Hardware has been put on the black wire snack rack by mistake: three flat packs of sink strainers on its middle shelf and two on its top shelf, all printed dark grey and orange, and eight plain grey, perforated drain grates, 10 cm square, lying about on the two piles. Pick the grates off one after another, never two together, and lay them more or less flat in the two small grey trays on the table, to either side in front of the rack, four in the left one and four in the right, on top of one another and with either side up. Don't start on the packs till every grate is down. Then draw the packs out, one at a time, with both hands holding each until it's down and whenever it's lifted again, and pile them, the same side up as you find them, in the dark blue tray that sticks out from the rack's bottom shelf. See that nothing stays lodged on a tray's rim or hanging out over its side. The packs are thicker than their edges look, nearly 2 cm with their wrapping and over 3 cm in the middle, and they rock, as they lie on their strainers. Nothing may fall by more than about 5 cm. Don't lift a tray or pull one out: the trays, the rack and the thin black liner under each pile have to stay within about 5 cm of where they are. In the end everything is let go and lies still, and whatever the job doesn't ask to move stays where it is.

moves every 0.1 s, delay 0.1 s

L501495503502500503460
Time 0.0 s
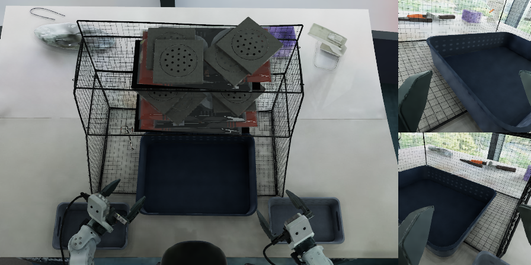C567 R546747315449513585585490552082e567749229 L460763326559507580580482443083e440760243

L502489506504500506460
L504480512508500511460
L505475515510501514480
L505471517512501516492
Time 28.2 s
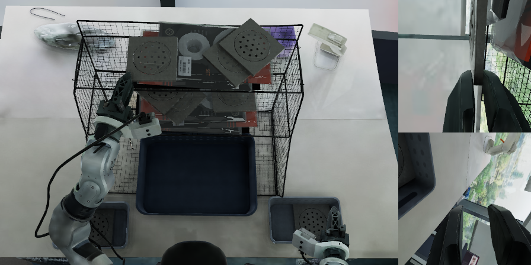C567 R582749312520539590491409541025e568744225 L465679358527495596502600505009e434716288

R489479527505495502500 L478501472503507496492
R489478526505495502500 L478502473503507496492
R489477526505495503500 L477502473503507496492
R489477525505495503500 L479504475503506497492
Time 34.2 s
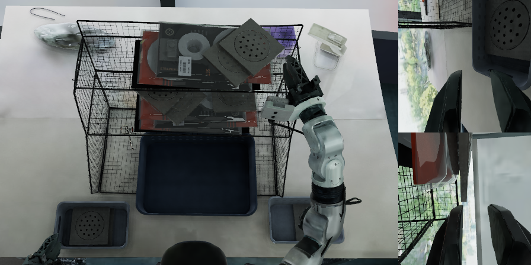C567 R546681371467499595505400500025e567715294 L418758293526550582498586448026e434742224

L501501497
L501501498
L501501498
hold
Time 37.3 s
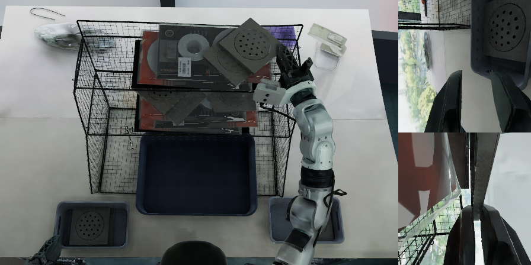C567 R543683381469499595509400502009e559710298 L418758292527551582499585448026e434742224

R497487497503499501492
R497491498
R497493499
R497494499
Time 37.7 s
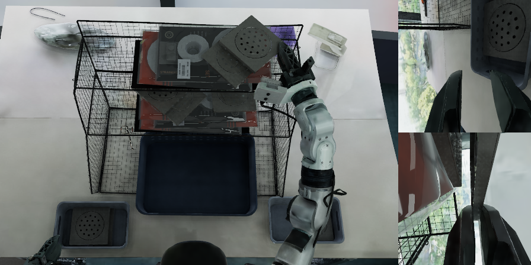C567 R543681380469497595510401501009e559710298 L418758292527551582499585448026e434742224

R497495499
R497495499
R497495499
R498496499
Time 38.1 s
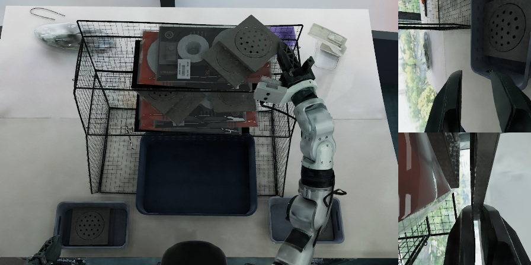C567 R542680380469497595510401500009e559709298 L418758292527551582499585448026e434742224

hold
hold
hold
R503500492 L503494508503501500500
R507500484 L507488515505502499500
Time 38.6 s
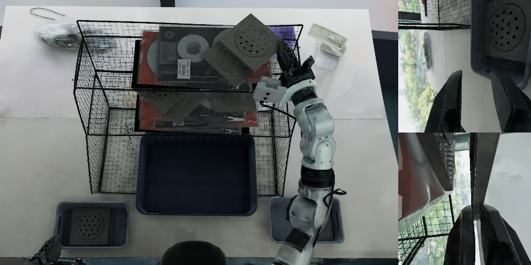C567 R542680380468496595510401499009e559710298 L418758292527550582499585448026e434742224

R512499474500501501492 L511481524508504499500
R517497469 L513476528509505499500
R519496466501502502492 L514475530510505499500
R520497466500502502492 L514475530509505499500
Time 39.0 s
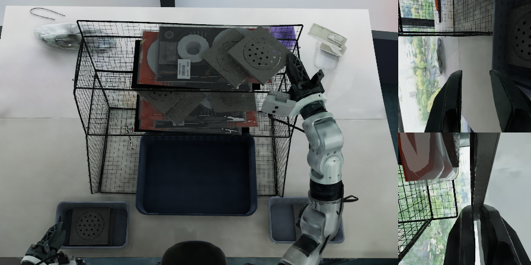C567 R548681372470497595509400500009e566715294 L422751300531542585497590456026e432743227

R521500466500503502492 L515475530510505498500
R523502467500503502492 L515475529510504498500
R524504467499504502492 L516476528510504498500
R524504467499505502492 L516477529510504499500
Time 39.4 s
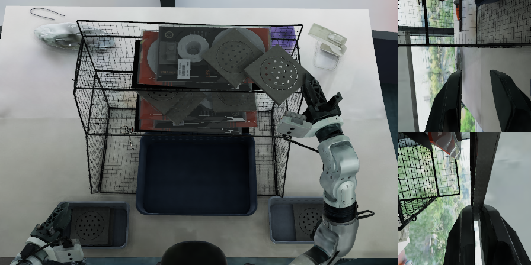C567 R557683360475498597510401501009e575720285 L427741312537529588498595469026e429744235

R524507467499507501492 L517478529510504499500
R523509468499508501492 L517478529510504499500
R522512469499509500492 L518479529510503499500
R522513469499510500492 L518479529510503499500
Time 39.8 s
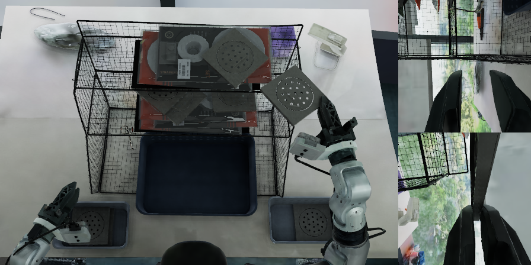C567 R564687351482501598511401503009e579724278 L432734321542518589499598481026e427745242

R521517470499511499492 L519480529510503500500
R521519472499512498492 L519480528510503500500
R519523474498513498492 L519481529510503499500
R518525476497513497492 L519481529510502499500
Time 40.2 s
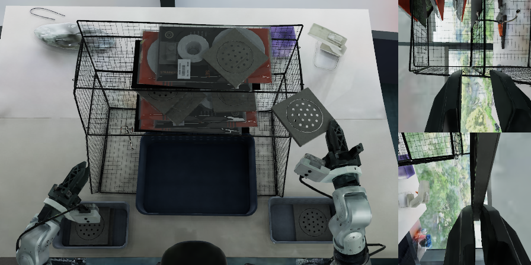C567 R570697340494505600510401506009e581732268 L440725332546503588501600496026e426746252

R517528478496513497492 L520481529510502499500
R517530480495512497492 L521482529511502499500
R516532481495512497492 L521483528511502499500
R515533482495512497492 L521484528511502498500
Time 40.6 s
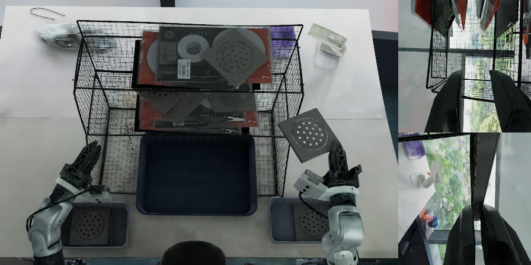C567 R574706334504510599509401510009e581739262 L446718341549491587503600508026e427746261

R514534483494511496492e495513472 L520485526510501499500
R514534484493511496492e494511472 L519487524509501499500
R514534483493510497492 L517488521508500500500
R514534483494509497492 L516489520507500500500
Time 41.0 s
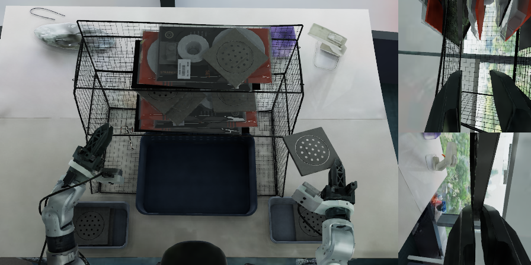C567 R578720328517518597509402517009e578745251 L453713350550479584507598521026e431746272

R514535482493508497492 L514489518505500500500
R513534482492508496492 L513489516505500500500
R513534481491507496492 L512490514504500501500
R513534479491507497492 L512490513504500501500
